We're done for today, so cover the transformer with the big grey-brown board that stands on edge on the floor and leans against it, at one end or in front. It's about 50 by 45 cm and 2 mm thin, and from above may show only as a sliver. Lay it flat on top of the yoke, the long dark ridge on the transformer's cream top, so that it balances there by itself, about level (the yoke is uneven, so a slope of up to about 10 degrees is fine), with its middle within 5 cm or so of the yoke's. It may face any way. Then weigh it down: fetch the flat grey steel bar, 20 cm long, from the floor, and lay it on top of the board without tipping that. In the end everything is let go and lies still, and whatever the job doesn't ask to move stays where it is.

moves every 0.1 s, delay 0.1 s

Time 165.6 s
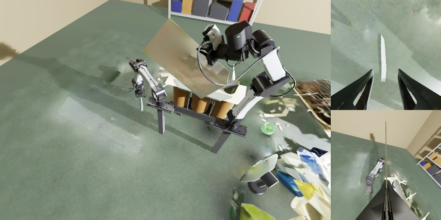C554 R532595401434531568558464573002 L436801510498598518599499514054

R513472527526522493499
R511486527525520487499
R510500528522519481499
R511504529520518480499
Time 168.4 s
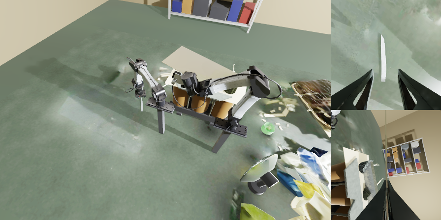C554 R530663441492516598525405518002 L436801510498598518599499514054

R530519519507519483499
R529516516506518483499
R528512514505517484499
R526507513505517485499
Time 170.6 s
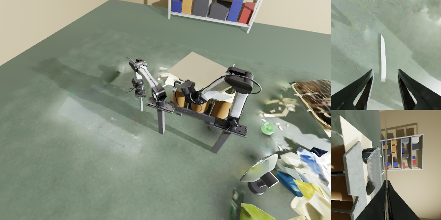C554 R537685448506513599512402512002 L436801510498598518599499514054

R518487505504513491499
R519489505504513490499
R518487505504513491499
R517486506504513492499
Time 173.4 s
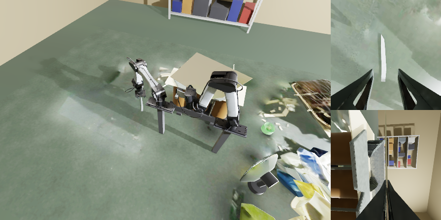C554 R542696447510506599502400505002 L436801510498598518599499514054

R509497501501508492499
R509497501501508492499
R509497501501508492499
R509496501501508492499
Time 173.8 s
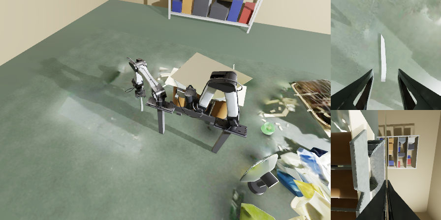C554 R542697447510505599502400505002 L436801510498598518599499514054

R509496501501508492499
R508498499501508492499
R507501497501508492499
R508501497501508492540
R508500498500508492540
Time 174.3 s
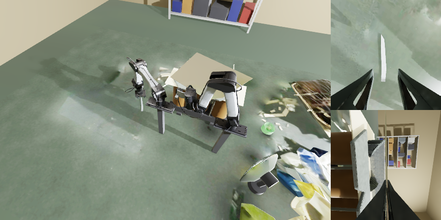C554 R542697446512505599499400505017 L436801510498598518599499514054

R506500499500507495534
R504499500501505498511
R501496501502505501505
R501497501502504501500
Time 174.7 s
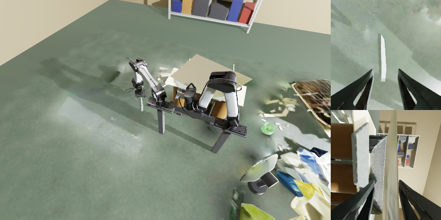C554 R544697446515505599494400506051 L436801510498598518599499514054

R501498501501504500500
R500499501501503500500
R496499498
R492498494501501501500
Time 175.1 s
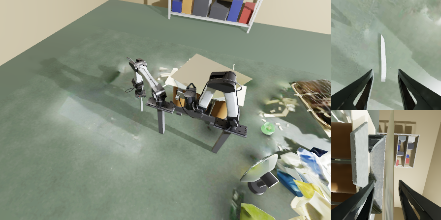C554 R544697446515504599494400505051 L436801510498598518599499514054

R485498489501499501500
R481497487501498502500
R484495491502499504500
R485493493502500506500
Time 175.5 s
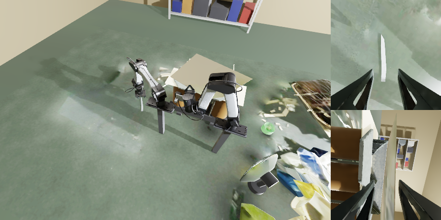C554 R540698441510505599490401506051 L436801510498598518599499514054

R486493495502500505500
R486494494502500505500
R486493496502501505500
R488493497502502505500
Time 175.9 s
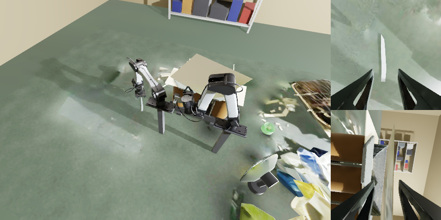C554 R537698439506505600490401506051 L436801510498598518599499514054

R489494497502502505500
R490495497502502504500
R489495497502501504500
R490495498502502504500
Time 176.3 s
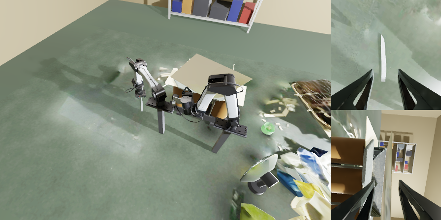C554 R534697437503505600492400505051 L436801510498598518599499514054

R492497500501502503500
R494498501501503502500
R496498502501503502500
R495497502502503503500
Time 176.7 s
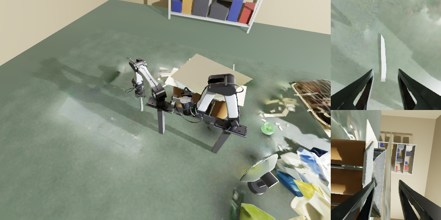C554 R533697436502505600492400505051 L436801510498598518599499514054

R495497502502503503500
R496498502501503501500
R496499502501503500500
R496498502501503502500
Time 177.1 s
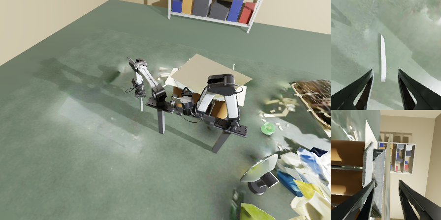C554 R533697436502505600493400505051 L436801510498598518599499514054

R496497502501503503500
R496497502501503502500
R496497502501503503500
R496496502501503503500
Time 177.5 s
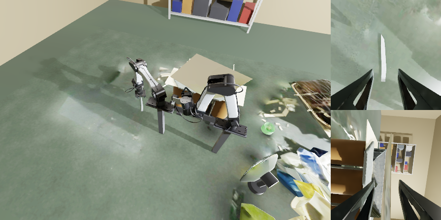C554 R533698436502505600491400505051 L436801510498598518599499514054

R496496502502503504500
R495495502502503504500
R496497502501503502500
R496499502501503500500
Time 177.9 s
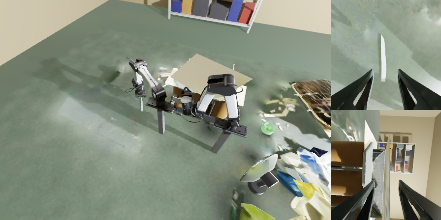C554 R533697436502504600494400505051 L436801510498598518599499514054

R496498502501503502500
R496497502501503503500
R496497502501503502500
R496496502501503503500
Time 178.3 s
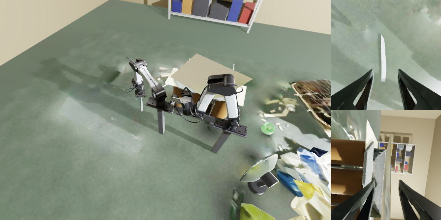C554 R533698436502505600492400505051 L436801510498598518599499514054

R496496502501503503500
R495496502502503504500
R495495502502503505500
R496496502501503503500
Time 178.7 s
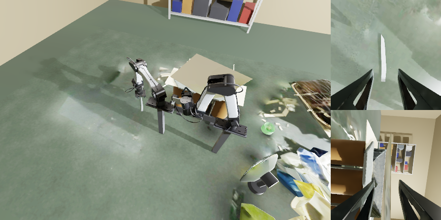C554 R533697436502505600493400505051 L436801510498598518599499514054

R496498502501503501500
R496497502501503502500
R496496502502503503500
R496496502501503503500
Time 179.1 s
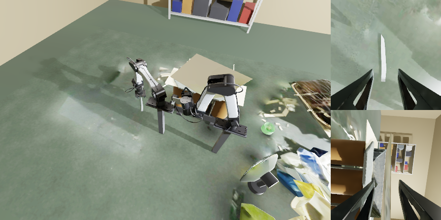C554 R533697436502505600492400505051 L436801510498598518599499514054

R496497502501503502500
R496497502501503502500
R495495502502503504500
R495495502502503504500
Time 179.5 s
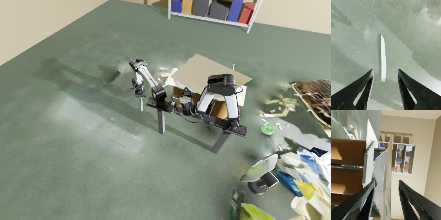C554 R533698436502505600491401505051 L436801510498598518599499514054

R496497502501503503500
R496498502501503501500
R496498502501503502500
R496496502501503503500
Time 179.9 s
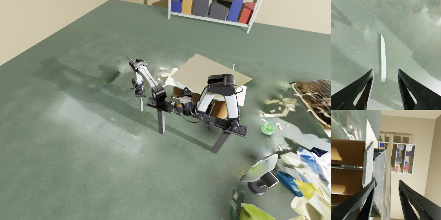C554 R533698436502505600492400505051 L436801510498598518599499514054

R496496502501503503500
R496496502501503504500
R495495502502503504500
R495494502502503505500
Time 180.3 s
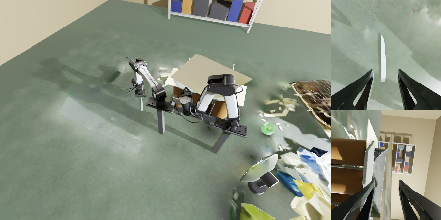C554 R533698436502505600491401505051 L436801510498598518599499514054

R496496502501503503500
R496498502501503501500
R496496502501503503500
R495495502502503504500
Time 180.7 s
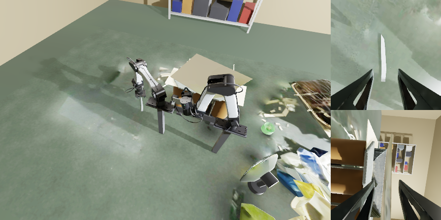C554 R533698436502505600491401505051 L436801510498598518599499514054

R496495502502503504500
R496496502501503503500
R496498502501503501500
R496497502501503502500
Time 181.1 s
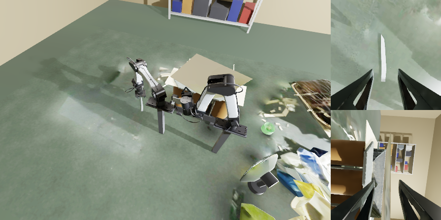C554 R533698436502505600492400505051 L436801510498598518599499514054

R496496502502503504500
R496496502501503503500
R496497502501503502500
R496497502501503502500
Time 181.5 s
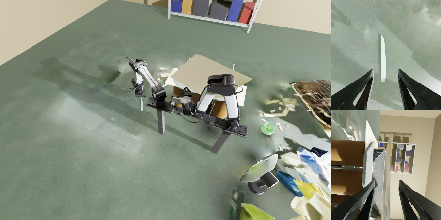C554 R533698436502505600492400505051 L436801510498598518599499514054

R496495502502503504500
R496495502502503504500
R496497502501503502500
R496499502501503500500
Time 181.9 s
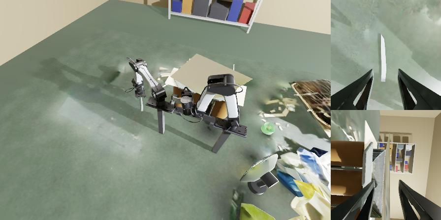C554 R533697436502504600494400504051 L436801510498598518599499514054

R496498502501503502500
R496497502501503503500
R496498502501503502500
R496497502501503503500
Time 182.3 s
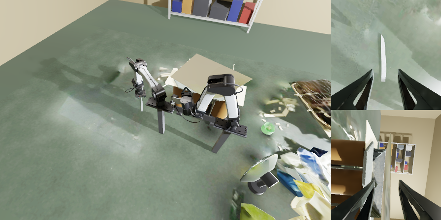C554 R533697436502505600492400505051 L436801510498598518599499514054

R496497502501503503500
R496496502501503503500
R496496502501503504500
R496495502502503504500
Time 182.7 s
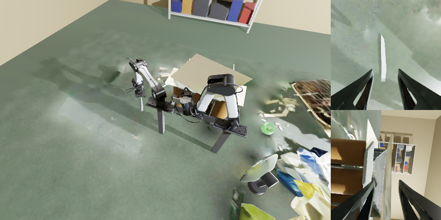C554 R533698436502505600491401505051 L436801510498598518599499514054

R495494502502503505500
R496496502501503503500
R496498502501503501500
R496496502501503503500
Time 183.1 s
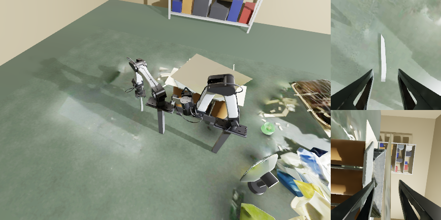C554 R533698436502505600491401505051 L436801510498598518599499514054

R496495502502503504500
R496496502502503503500
R496496502501503502500
R497499502501503500500
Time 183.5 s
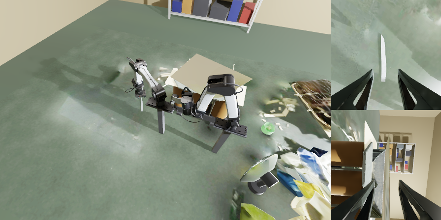C554 R533697436502504600494400504051 L436801510498598518599499514054

R496498502501503502500
R496497502501503503500
R496498502501503502500
R496497502501503503500
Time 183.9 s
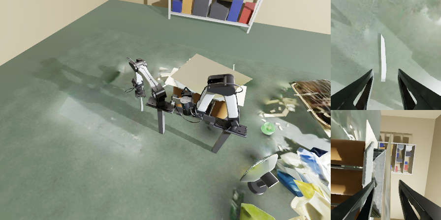C554 R533697436502505600492400505051 L436801510498598518599499514054

R496496502501503503500
R496496502501503504500
R496495502502503504500
R495495502502503505500
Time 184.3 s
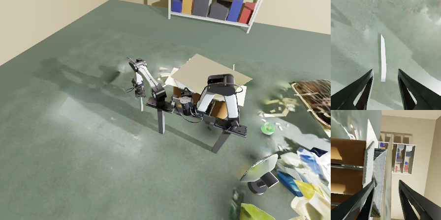C554 R533698436502505600491401505051 L436801510498598518599499514054

R496496502501503503500
R496498502501503501500
R496497502501503502500
R496496502501503504500
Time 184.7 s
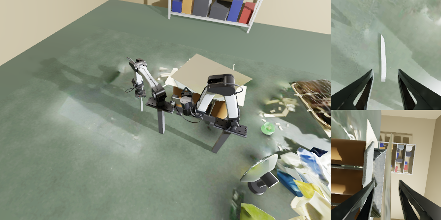C554 R533698436502505600492400505051 L436801510498598518599499514054

R496496502501503503500
R495495502502503504500
R495494502502503504500
R496496502501503503500
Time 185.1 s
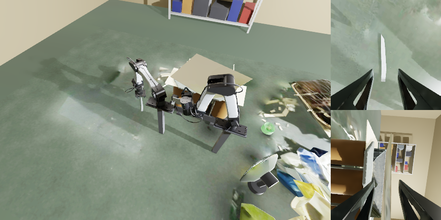C554 R533697436502505600493400505051 L436801510498598518599499514054

R496498502501503501500
R496496502501503503500
R495495502502503504500
R496495502502503504500
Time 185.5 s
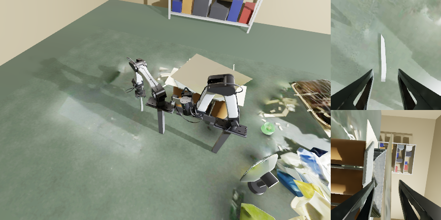C554 R533698436502505600492400505051 L436801510498598518599499514054

R496496502501503503500
R496499502501503500500
R496497502501503502500
R496496502501503503500
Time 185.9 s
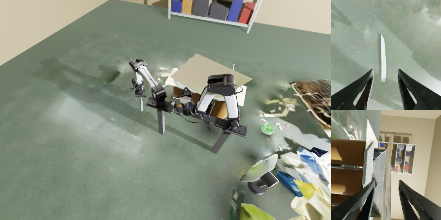C554 R533698436502505600492400505051 L436801510498598518599499514054

R496497502501503502500
R496495502502503504500
R495495502502503504500
R496497502501503502500
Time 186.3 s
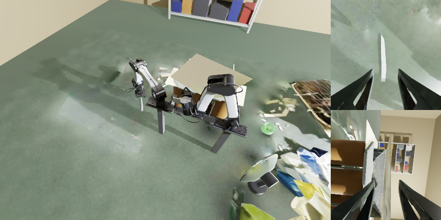C554 R533697436502505600493400505051 L436801510498598518599499514054

R496498502501503501500
R496497502501503502500
R496497502501503503500
R496497502501503503500
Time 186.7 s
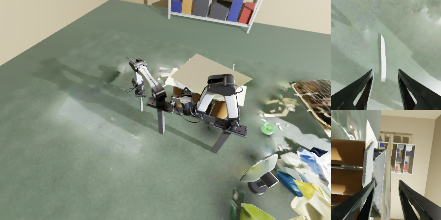C554 R533698436502505600491400505051 L436801510498598518599499514054

R496496502501503504500
R496495502502503504500
R495495502502503504500
R496496502501503503500
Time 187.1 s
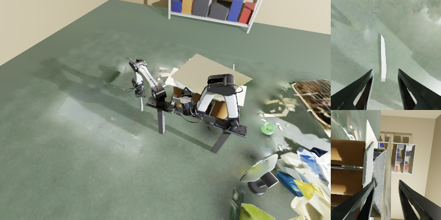C554 R533697436502505600493400505051 L436801510498598518599499514054

R496498502501503501500
R496497502501503502500
R496496502501503503500 L499510499
R496496502501503503500 L498519497
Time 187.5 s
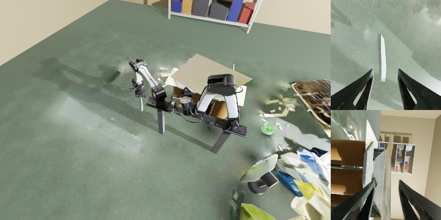C554 R533698436502505600491401505051 L436801510498598518599499514054

R495495502502503504500 L496533495
R495494502502503505500 L495539493
R496496502501503503500 L494537494
R496498502501503501500 L495529497
